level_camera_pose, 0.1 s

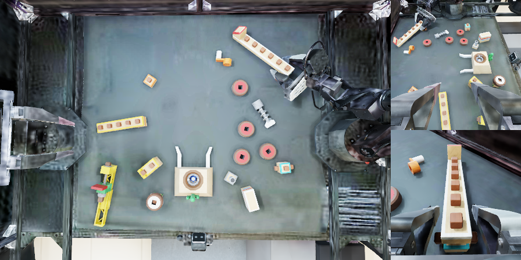R 256 656 226, -61 51 61, 70 -1 71, 45. L -250 394 2, 78 62 -2, -3 0 -100, 43. Camera 700, -2 100 4, 100 2 0
R564664307439551561570499571045 L437598251578562498497500400043

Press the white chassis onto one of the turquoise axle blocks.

R564664307439551561570499572046 L437598251578562498497500400044
